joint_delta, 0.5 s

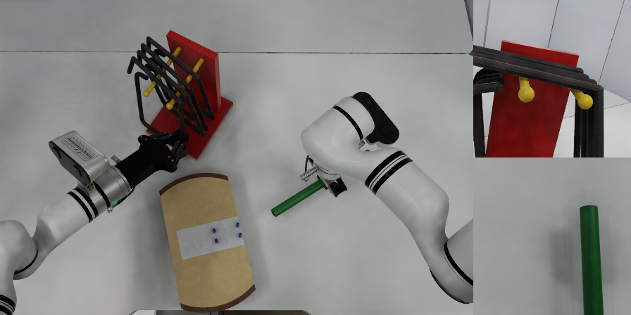R joints 59 108 -117 -47 -139 -81 276, 406 -186 48, 9 -14 -99, -85 -53 0, 18. L joints -13 -114 98 59 64 39 -88, 461 95 140, 68 -66 -31, -63 -75 21, 8. Camera 156 -1 864, 34 -1 -94, 0 -100 1

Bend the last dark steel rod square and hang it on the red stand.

R500500500500500500500482 L490508522489461490521492
